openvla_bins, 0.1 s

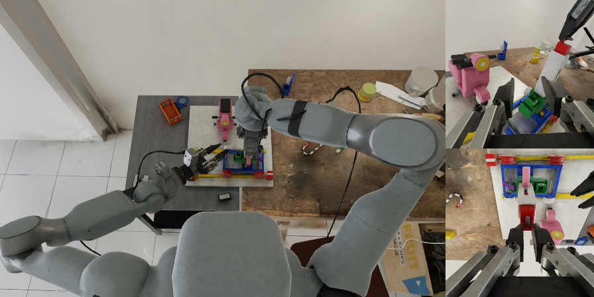R 90 -35 1101, 2 15 99, -100 -2 3, 14. L -1 1 1155, 77 -49 41, 63 52 -58, 36. Camera 1229, -1 -40 -91

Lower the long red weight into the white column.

128 128 129 128 128 128 0 128 128 128 128 128 128 93
